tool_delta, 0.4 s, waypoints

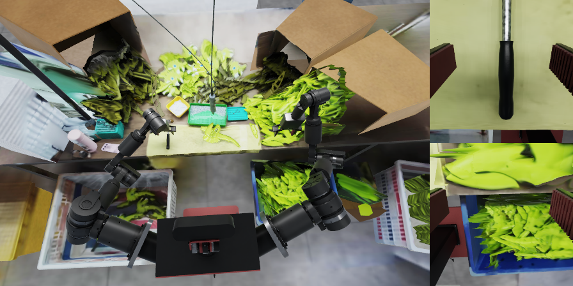R 381 1142 511, 2 100 2, 100 -2 3, 86. L -301 1223 557, -1 98 18, 100 0 7, 82. Camera 1279, 0 93 37, 100 0 0

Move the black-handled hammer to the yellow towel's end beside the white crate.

R498502501500500500500 L493504522500499501454
